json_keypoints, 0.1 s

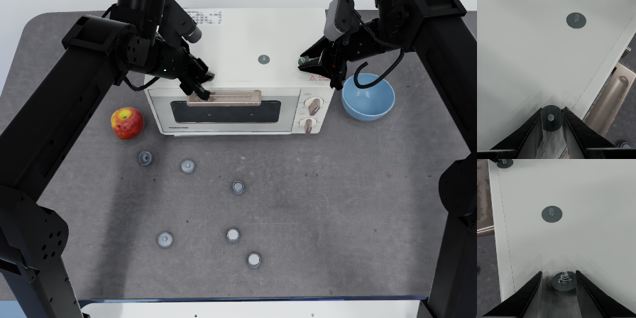R 484 -112 214, 22 73 -64, 95 -30 -2, 29. L 457 78 219, 37 -56 -74, -83 -56 1, 18. Camera 5 23 779, 44 0 -90, -2 -100 -1
{"right": {"points": [457.6, -200.3, 290.9, 460.3, -105.0, 214.0, 506.8, -119.6, 213.0]}, "left": {"points": [412.6, 144.8, 308.2, 441.8, 67.5, 219.2, 472.8, 88.7, 218.8]}}

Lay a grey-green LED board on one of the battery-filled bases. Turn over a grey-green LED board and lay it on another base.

{"right": {"points": [459.3, -201.2, 290.7, 468.6, -108.3, 212.9, 504.9, -120.1, 212.5]}, "left": {"points": [412.9, 143.6, 305.8, 449.9, 73.0, 215.5, 466.3, 84.4, 215.5]}}
